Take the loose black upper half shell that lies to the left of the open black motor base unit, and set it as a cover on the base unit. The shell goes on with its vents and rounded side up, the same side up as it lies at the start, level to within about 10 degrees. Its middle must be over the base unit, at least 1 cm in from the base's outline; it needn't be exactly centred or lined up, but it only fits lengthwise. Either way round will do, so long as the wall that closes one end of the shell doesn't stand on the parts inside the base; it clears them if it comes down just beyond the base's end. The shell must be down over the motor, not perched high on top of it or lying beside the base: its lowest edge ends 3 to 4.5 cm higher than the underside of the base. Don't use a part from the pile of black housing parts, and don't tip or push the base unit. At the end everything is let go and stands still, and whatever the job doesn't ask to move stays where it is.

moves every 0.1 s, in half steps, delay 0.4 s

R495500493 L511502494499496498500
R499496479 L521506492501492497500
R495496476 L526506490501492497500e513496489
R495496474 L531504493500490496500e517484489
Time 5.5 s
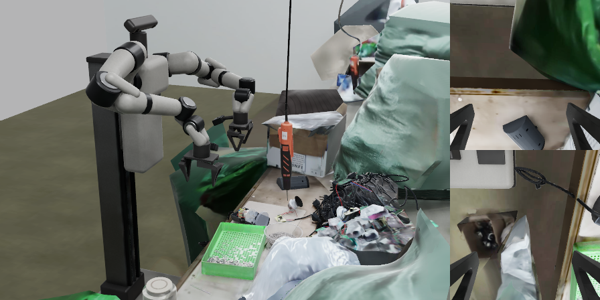C520 R479679650496600503594504467089e413591614 L514677732500600501531499595089e478617809

R497496480e492470507 L530498493500492494500
R497496480e495468508 L530500493500492496500
R504490471496502495500 L526506490501490497500
R509488473497500492500 L528506490501490497500e517484487
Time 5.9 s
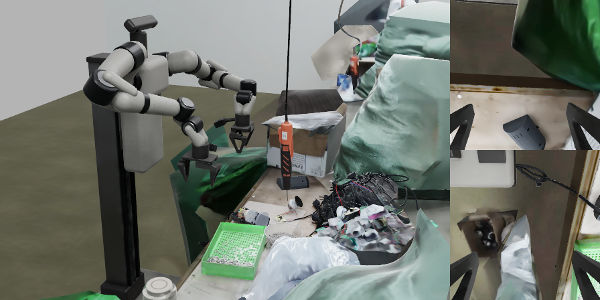C520 R478679648496600503594505467089e412589614 L516679730500600501528499596089e480619807

R499494473 L528504490500490496500e519474487
R498496471 L537496491500490494500
R498494471 L540496494502490493500
R498494471e491476510 L530504489500490496500e514494486
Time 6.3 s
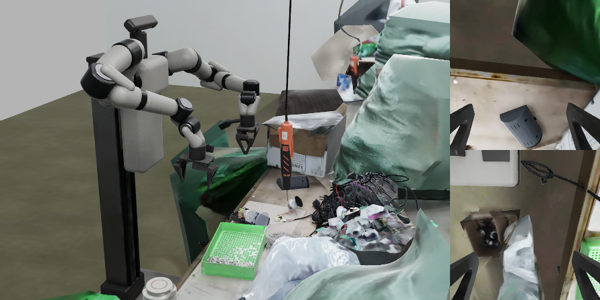C520 R475680646495600504594506468089e410585615 L522679728503600500523499597089e482619805

R500494472e495476510 L525504493501492497500e513484489
R506492475 L527500492500492496500
R509490478 L533500490500490494500
R499494475 L528506490499490496500
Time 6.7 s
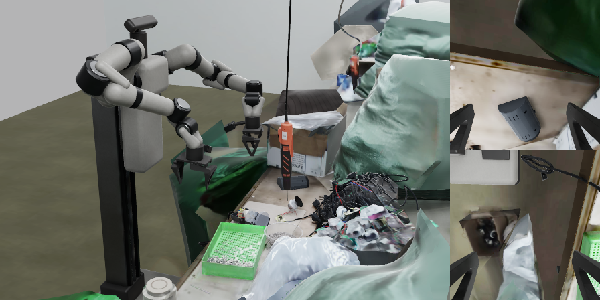C520 R473679643495600504594506468089e407583616 L527680725505600500517499599089e485618802

R496496467 L529506492500490496500e512494485
R497494469 L531504491500490496500e515488484
R498494471 L530502489500490496500
R498494471 L533502490499490496500
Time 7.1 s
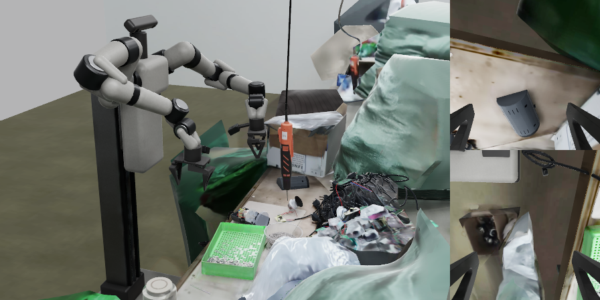C520 R472679641495600504595506468089e405580617 L532681723507600500512499599089e487617799

R499494473 L524504491499492498500
R498494471e495484508 L526506495501492497500e512494485
R496494472e493484509 L530506493500490496500e513490484
R502490471 L531506491500490496500
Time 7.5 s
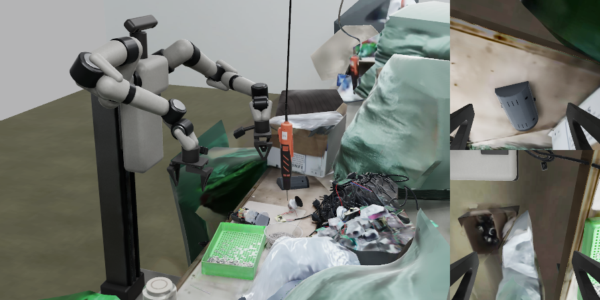C520 R471678637496600505594505467089e402578618 L537682720510600500505499600089e489617796

R506490476 L528506490500490496500
R500494477 L524508491500492496500
R499494473 L521508494499492498500
R499494475 L519510495499492498500e508494486
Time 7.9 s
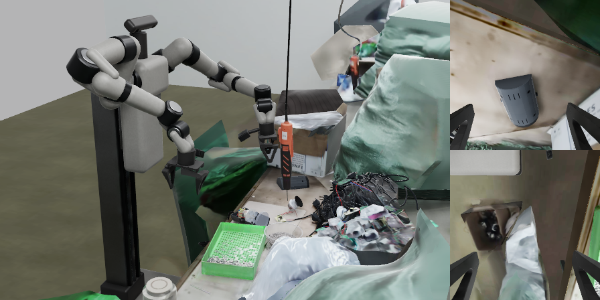C520 R467679633494600504594507467089e400575619 L543683719512599501499499600089e491617793

R500494477 L520506497501492497500e509490488
R500494477 L518502496501494497500
R501494478 L516502496
R501496480 L515506499501494497500
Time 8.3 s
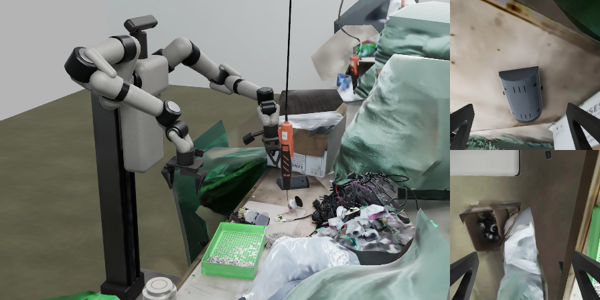C520 R467678631496600505594506467089e399575620 L547685716514599501494500600089e493619790

R501496480 L513508501501494497500
R499496481 L511508500e504494494
R499494481 L510508503500496500500e504492494
R500494483 L511506502499494498500
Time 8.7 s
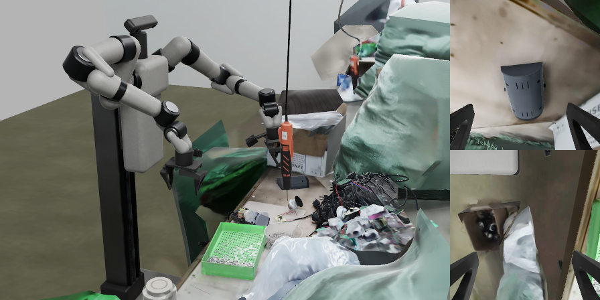C520 R466678629496600505594505467089e397574620 L549686715515599502491500600089e494618788

R500496483 L510506498
R499496481 L509508501
R499496481 L507510502500496500500
R499496481 L509510501501494497500
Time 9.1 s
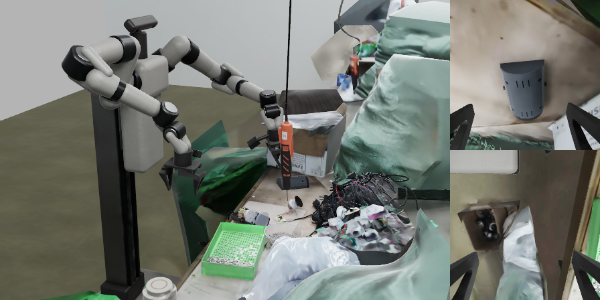C520 R466678628496600505594505467089e397574621 L551687714515599502489500599089e495618786

R500496483 L508508499
R498496484 L506508500500496500500e504496494
R498494484 L508510504e504494494
R499494481 L508510504500494500500
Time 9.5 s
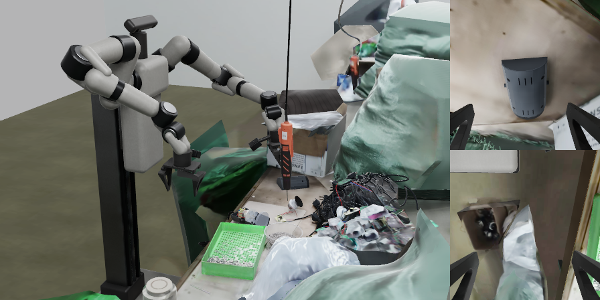C520 R465678627497600504594505467089e396574621 L553688714517599502487500599089e495618785

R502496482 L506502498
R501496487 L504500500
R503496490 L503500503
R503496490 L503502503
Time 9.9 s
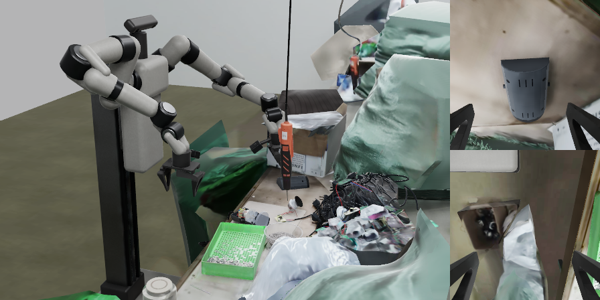C520 R465677626496600505594505467089e395573621 L554690714517599503485500599089e496619784

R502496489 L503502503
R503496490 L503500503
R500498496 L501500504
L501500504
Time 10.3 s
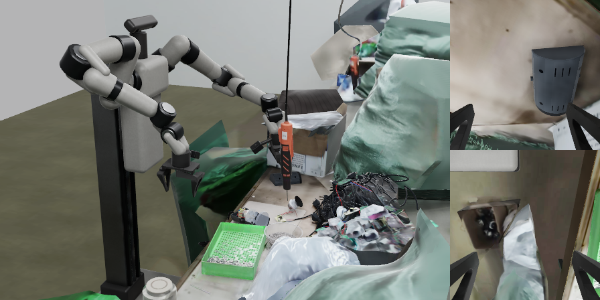C520 R465677625496600504594505467089e395573621 L554690713517599502484501599089e496619784

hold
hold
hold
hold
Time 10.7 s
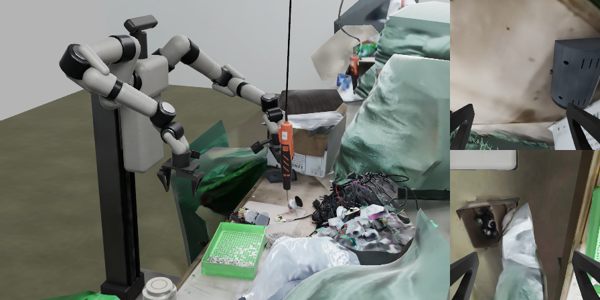C520 R465677624497600503594504467089e395573621 L555690713517598502483501599089e496619784

L493502511500500496500
L486504520501498491500
L482504528503498490500
L476514528504498492500
L482510526504498492500
L484508525504498492500
L482508526504498492500
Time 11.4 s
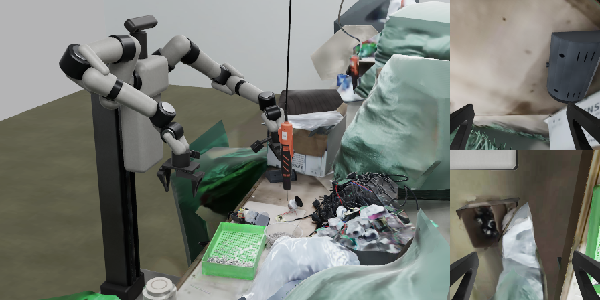C520 R465677624497600503594504467089e395573621 L555688716522597503482501598089e495617787

L479508529504498492500
L479508529502498493500
L481508528501498491500
L482510526503498490500
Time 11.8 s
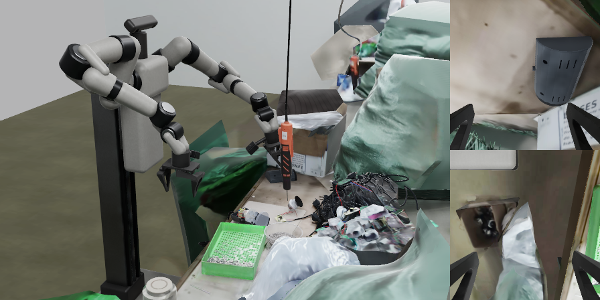C520 R465677624497600503594504467089e395573621 L552690720529596505480500598089e492616792

L483516523502498495500
L487522524502498495500
L490522525502498493500
L486526524502498495500
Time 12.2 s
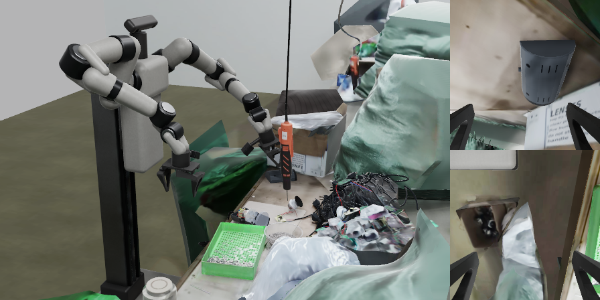C520 R465677624497600503594504467089e395573621 L549690725535593507478501598089e488614797

L487524524502498495500
L491516516
L496520508
L503524503
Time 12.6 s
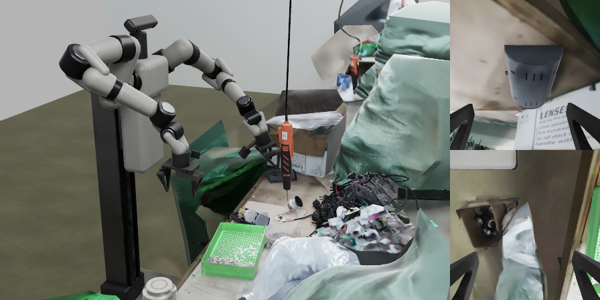C520 R465677624497600503594504467089e395573621 L547693729540591509477501597089e486613799

L505526502
L504526500
L506522498
L506518498
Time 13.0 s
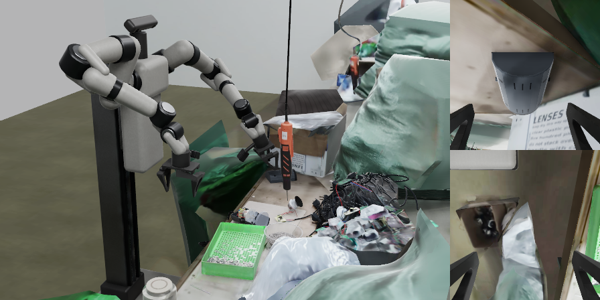C520 R465677624497600503594504467089e395573621 L547697732542590510476501597089e485614801

L504518499
L501518497
L501514497
L501514497
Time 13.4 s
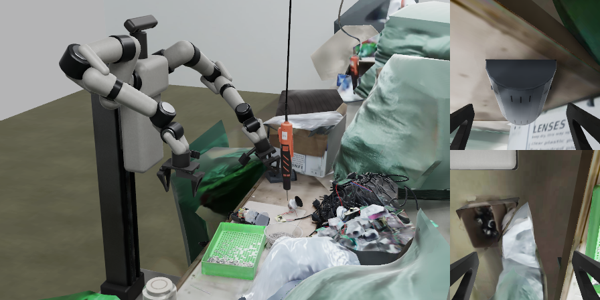C520 R465677624497600503594504467089e395573621 L548701733542590510476501597089e485617800

L503512497
L501512497
L501512497
L502512499
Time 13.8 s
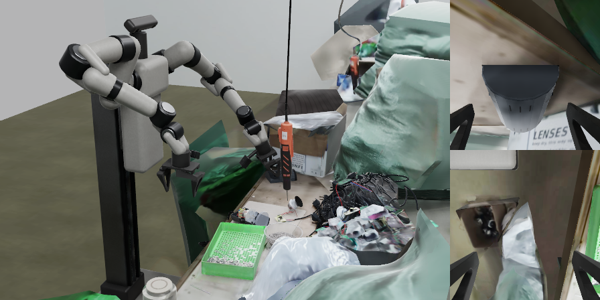C520 R465677624497600503594504467089e395573621 L549704733542590510476500597089e485619799

L502512499
L500512500
L501512497
L501512497
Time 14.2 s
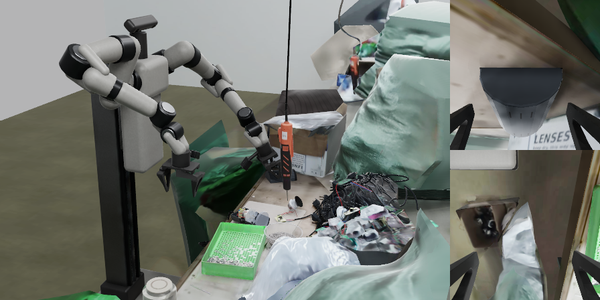C520 R465677624497600503594504467089e395573621 L550705733542590510476501597089e486620798

L501510497
L501510497
L501510497
L499508498500502500495
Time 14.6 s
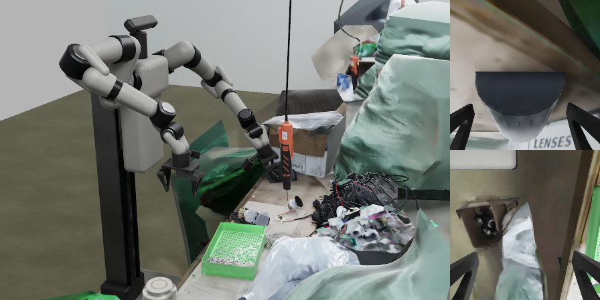C520 R465677624497600503594504467089e395573621 L551707734542590510476500597089e486621797

L497504497500502500495
L497504497
L497504497
L496504495
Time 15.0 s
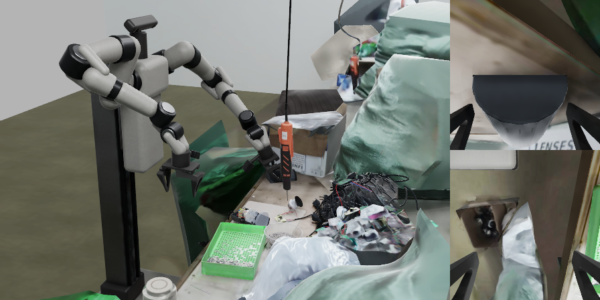C520 R465677624497600503594504467089e395573621 L552708734542590510476500597088e486622797

L497504497
L497502499500500500468
L498502501500500500468
L500500500500500500482
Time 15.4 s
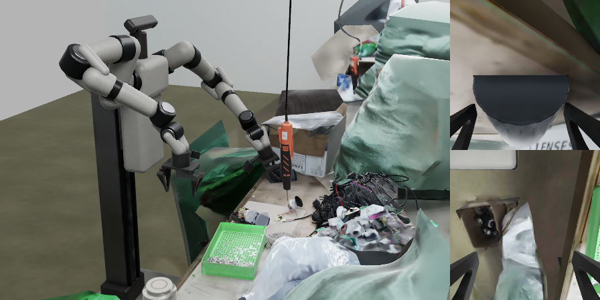C520 R465677624497600503594504467089e395573621 L552709734542590510476501597084e486622797

L500500500500500500486
L500500500500500500486
L500500500500500500486
hold
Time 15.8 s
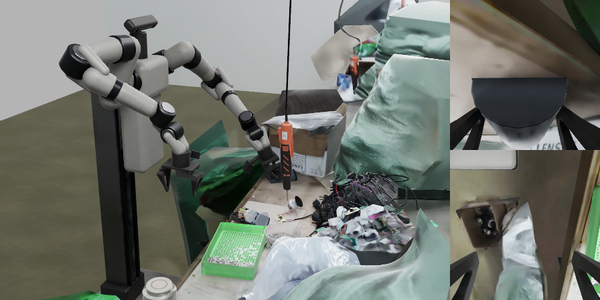C520 R465677624497600503594504467089e395573621 L551709733542590510476501597067e486622797

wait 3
L500476500
L500452500
L498422501
L503398501
L495396474500504500490
L483404449500510500490
L481444447500512500490
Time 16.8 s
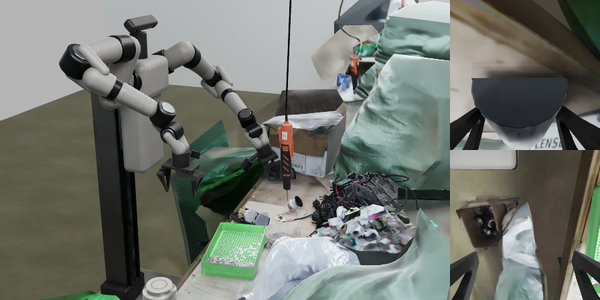C520 R465677624497600503594504467089e395573621 L550705733541591509477501597067e486619798

L486476462500510500490
L488496474501508502490
L485498476503510501490
L487494471502510499490
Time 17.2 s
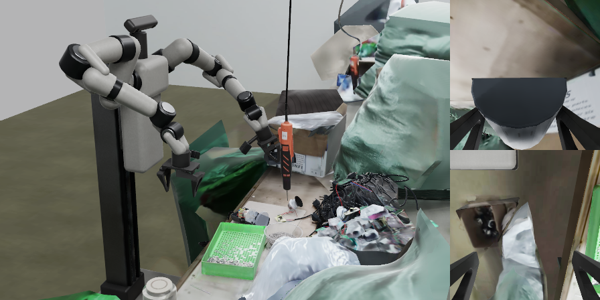C520 R465677624497600503594504467089e395573621 L548686727542590507481501598067e487611800

L488494473500510500490
L490492472500510500490
L492490471502510499490
L495494481
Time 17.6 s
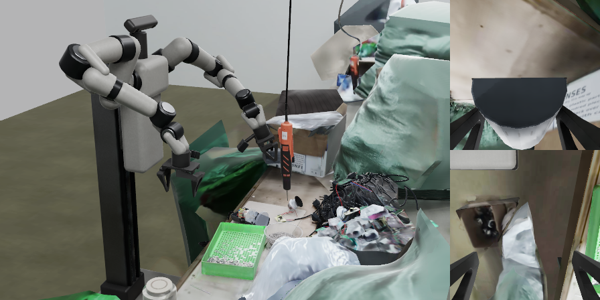C520 R465677624497600503594504467089e395573621 L546684721542591504487501599067e488611798

L495496481500506500490
L492498477499508498490
L489498470499510498490
L487498471502510499490
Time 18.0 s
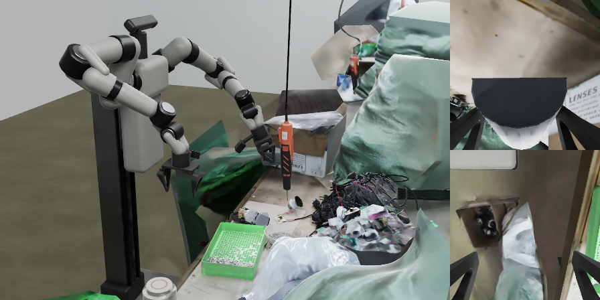C520 R465677624497600503594504467089e395573621 L544684716542591502493501600067e489613796

L489498470502510499490
L491498469500508500490e506520487
L492498473500508500490
L492496471500508500490
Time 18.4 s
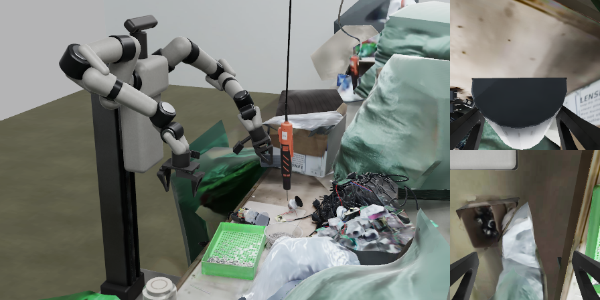C520 R465677624497600503594504467089e395573621 L542684711542591499499501600067e490614794

L492500484502506499490
L494500483502506499490
L491502480502508499490
L488502473502510499490
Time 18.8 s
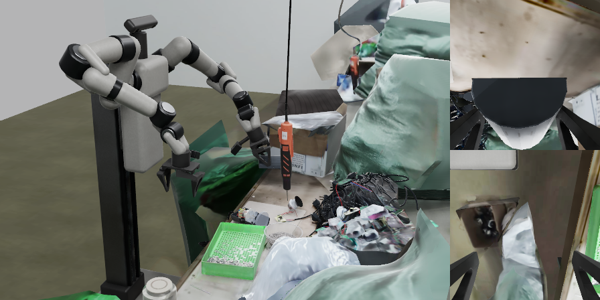C520 R465677624497600503594504467089e395573621 L540682705543590496506502600067e491617792

L490500472502510499490
L490500472500508500490
L490498472500508500490
L490498472502510499490
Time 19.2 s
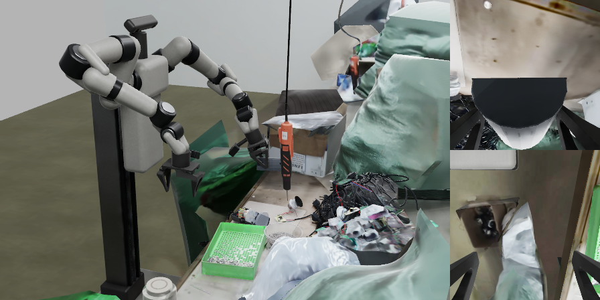C520 R465677624497600503594504467089e395573621 L538683701542590494511502599067e492619789

L492498471501510497490
L496498482501506497490
L496498482502506499490
L494498479502508499490
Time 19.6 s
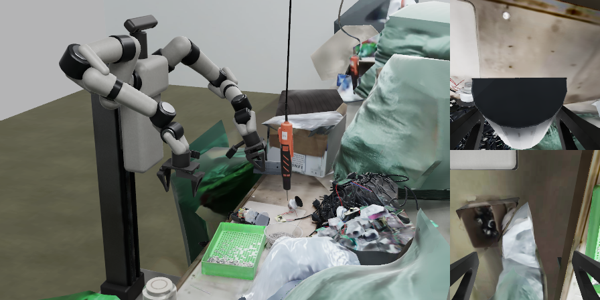C520 R465677624497600503594504467089e395573621 L535684695541591491517502598067e493621786

L490496472500510500490
L489498470499510498490
L492500471501510497490
L489498470502510499490
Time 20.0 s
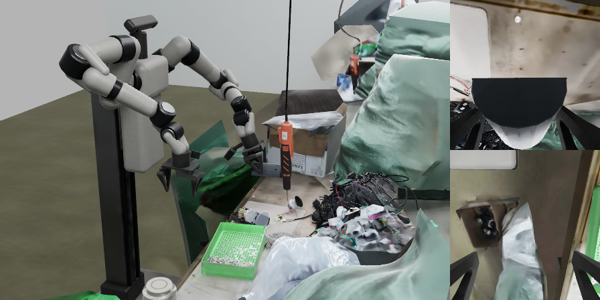C520 R465677624497600503594504467089e395573621 L534685691541591489522501597067e494623783

L491496469500510500490
L491496469499510498490
L494498483
L492498479500506500490
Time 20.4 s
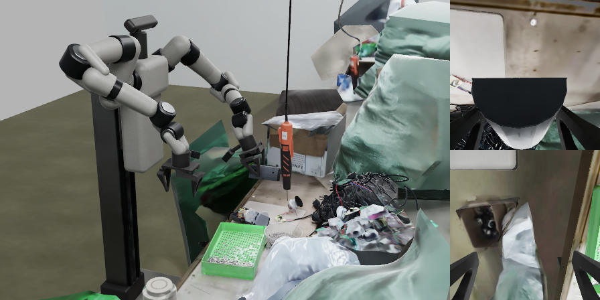C520 R465677624497600503594504467089e395573621 L531685685540591487529501596067e495624780

L493498475500508500490
L488496468500510500490
L488496468499510498490
L491498469499510498490
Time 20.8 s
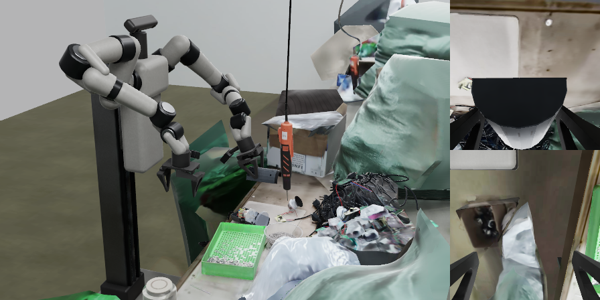C520 R465677624497600503594504467089e395573621 L530685681540591485534501594067e496625776

L489498470500510500490
L489498470500510500490
L488496468499510498490
L494496479499508498490
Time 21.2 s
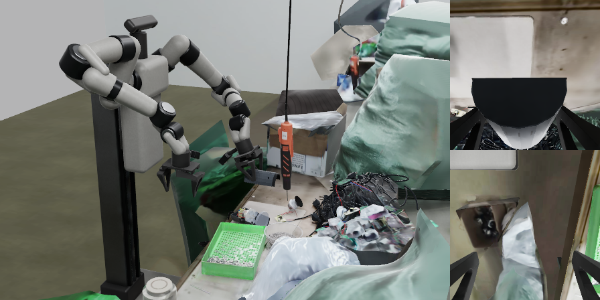C520 R465677624497600503594504467089e395573621 L528685676539591483539501592067e497626773

L492496479500508500490
L494498477500508500490
L488496468499510498490
L488496468499510498490
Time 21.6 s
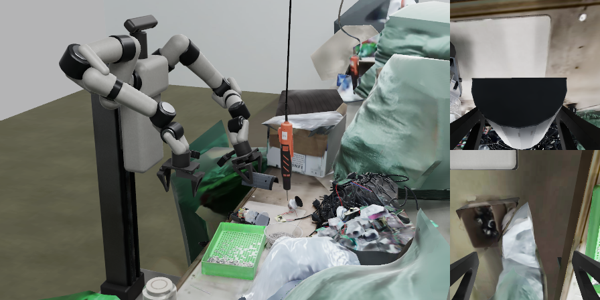C520 R465677624497600503594504467089e395573621 L525686670537591480545501589067e498627768

L488498468500510500490
L491498469500510500490
L489498470499510498490
L488496468499510498490
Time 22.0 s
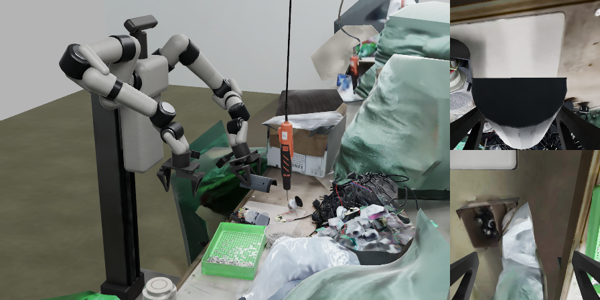C520 R465677624497600503594504467089e395573621 L524686666536591478550501587067e498628765

L492496479500508500490
L492496479499508498490
L493498475499508498490
L489498470500510500490
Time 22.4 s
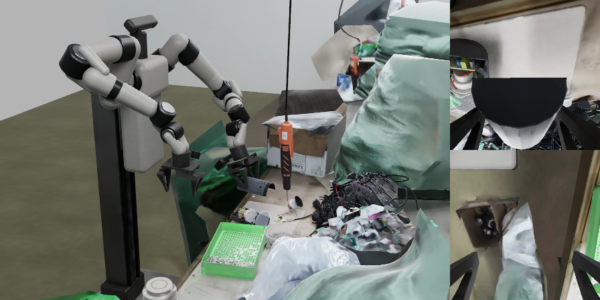C520 R465677624497600503594504467089e395573621 L521686660535591476555501583067e499628760

L488496468500510500490
L489496470499510498490
L488496473499510498490
L489496476500508500490
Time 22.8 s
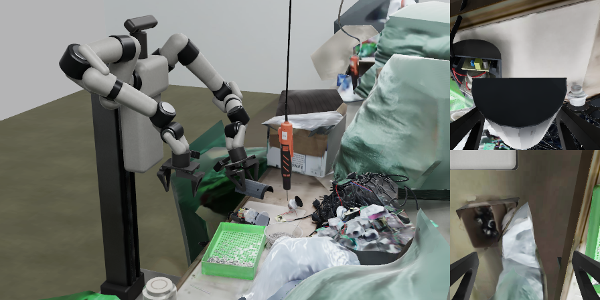C520 R465677624497600503594504467089e395573621 L520687656533591474560501580067e499629756

L494496477499506498490
L494496479499506498490
L494498483500506500490
L494496485
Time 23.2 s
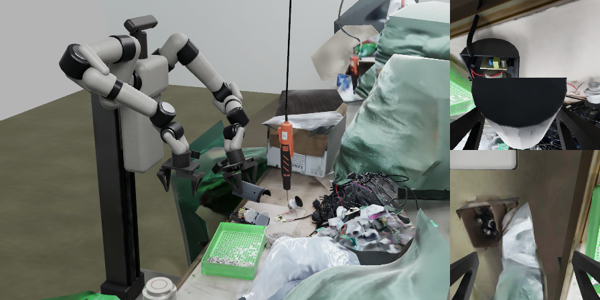C520 R465677624497600503594504467089e395573621 L517687651532591472565501576067e499629751

L496496484
L494496485
L496498489501502497490
L497498491
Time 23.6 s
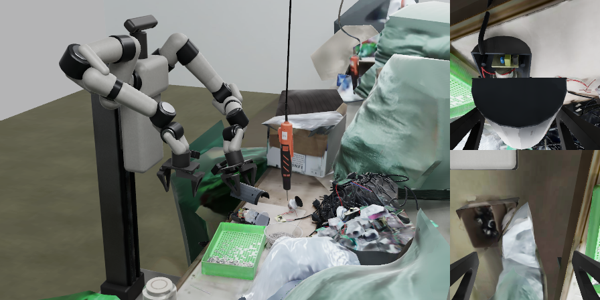C520 R465677624497600503594504467089e395573621 L516687647531591471567501574067e499629748

L498498490
L498498490
L498496490
L497498491
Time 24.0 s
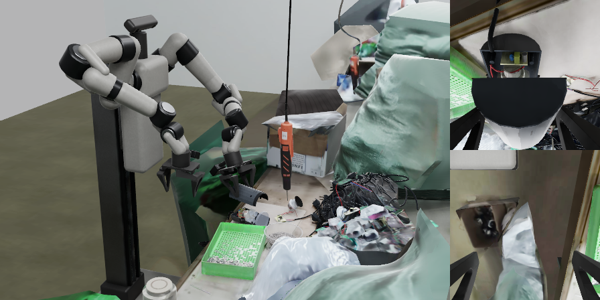C520 R465677624497600503594504467089e395573621 L515687645530591470568502574067e498629746

L497498491e495508491
L497498491
L498498490500502500490
L499500492
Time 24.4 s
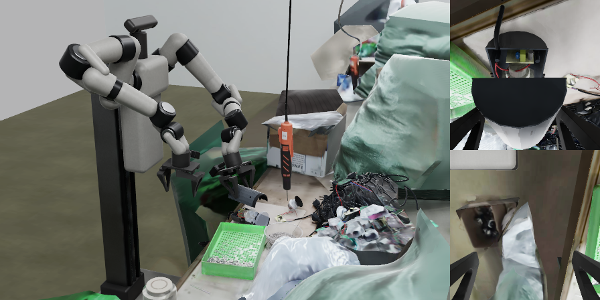C520 R465677624497600503594504467089e395573621 L514687643530591470568502573067e498629744

L499498492
L499496492
L500496496
hold
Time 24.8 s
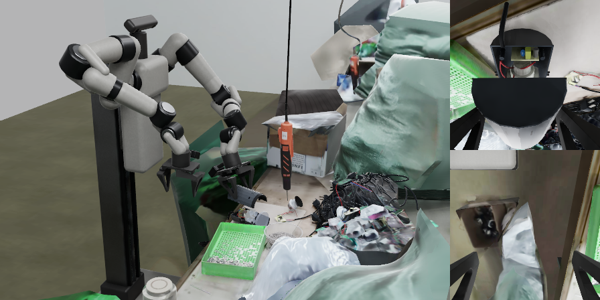C520 R465677624497600503594504467089e395573621 L514687641531590471569500573067e498629742

hold
L504508500
L504518500
L504524500
